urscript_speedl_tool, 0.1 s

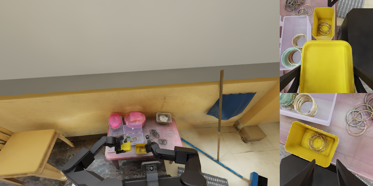R 51 1169 425, -26 91 32, 91 12 40, 38. L -164 1112 411, 58 81 5, 10 -1 -100, 89. Camera 1280, -2 71 70, 100 2 0

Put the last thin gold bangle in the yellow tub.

speedl(in_tool([-0.057, 0.094, -0.061, 0.40, 0.31, -0.51]), a=5) # right
rq_move(136) # right
speedl(in_tool([0.000, 0.000, 0.000, 0.00, 0.00, 0.00]), a=5) # left
rq_move(133) # left
